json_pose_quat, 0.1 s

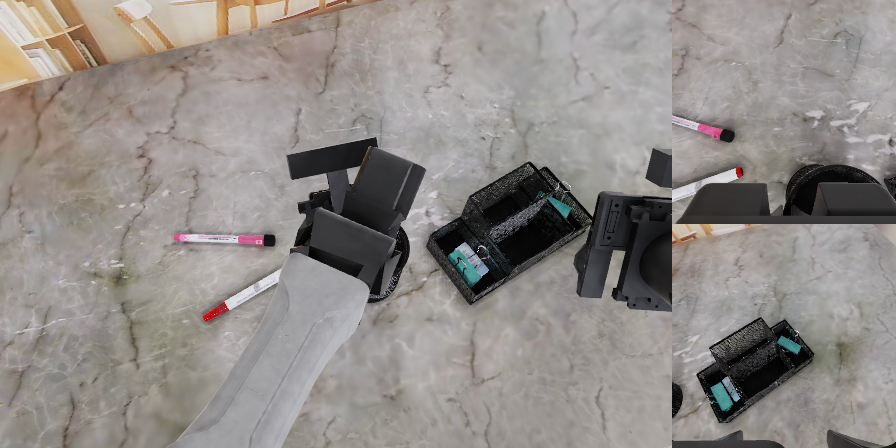R 280 -337 192, 68 -22 -70, -33 -94 -3, 72. L 407 -80 86, 58 -2 -81, -4 -100 -1, 6. Camera 147 1 742, 42 -12 -90, -27 -96 0
{"right": {"position": [0.280, -0.337, 0.192], "rotation": [0.053, 0.908, -0.158, 0.386], "gripper": 0.072}, "left": {"position": [0.407, -0.080, 0.086], "rotation": [0.003, 0.952, -0.018, 0.305], "gripper": 0.006}}

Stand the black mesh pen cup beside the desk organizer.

{"right": {"position": [0.270, -0.337, 0.197], "rotation": [0.066, 0.909, -0.161, 0.378], "gripper": 0.074}, "left": {"position": [0.407, -0.082, 0.087], "rotation": [0.007, 0.952, -0.018, 0.305], "gripper": 0.000}}
